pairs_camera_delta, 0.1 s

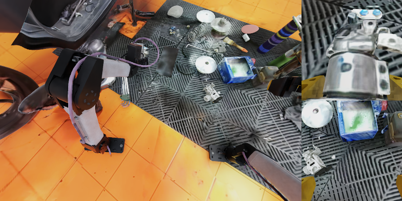R 485 -56 358, 4 -33 94, 100 3 -3, 93. L -69 -265 653, 12 -53 84, 99 13 -6, 66. Camera 574, -3 -30 -95

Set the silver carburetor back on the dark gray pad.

R: rotation rx=-0.1 ry=-0.1 rz=+0.0 grip=+1 | L: position x=+4 y=-13 z=-39 rotation rx=+0.2 ry=+1.0 rz=-0.2 grip=-41
